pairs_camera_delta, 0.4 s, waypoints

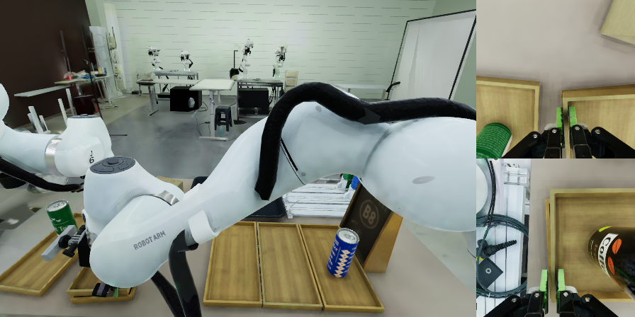R -294 309 520, -23 88 42, -4 -44 90, 11. L -415 200 735, -2 90 44, 100 0 5, 10. Camera 558, 2 -90 -44

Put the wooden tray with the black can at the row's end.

R: position x=+2 y=-10 z=-4 rotation rx=+0.4 ry=+0.2 rz=-0.1 grip=-11 | L: position x=+0 y=-10 z=-5 rotation rx=+0.0 ry=-0.1 rz=+0.2 grip=-10
